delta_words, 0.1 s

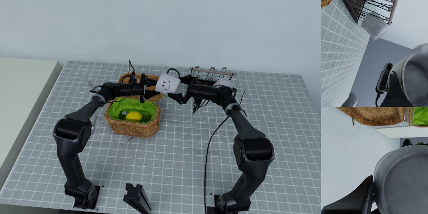R 69 654 526, -87 29 41, -42 2 -91, 90. L -10 676 545, 94 21 26, 11 -93 34, 42. Camera 911, 0 84 54, 100 -1 0

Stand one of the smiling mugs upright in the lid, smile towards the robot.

R left 6 up 8 near 5 tipnear 1 ccw 1 tipleft 3 close 40 L right 13 down 7 near 5 ccw 1 open 1
